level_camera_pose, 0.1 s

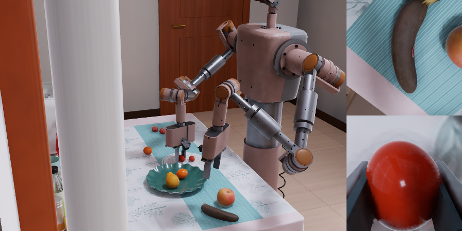R 32 845 1744, 0 100 -1, -84 -1 -55, 25. L 134 700 1351, -9 99 5, 47 0 88, 78. Camera 878, 0 35 94, 100 0 0
R508711686500600499416499445025 L534675588491599505547500588078

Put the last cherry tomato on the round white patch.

R508715686500600500416500445024 L533675588491599505547500588078
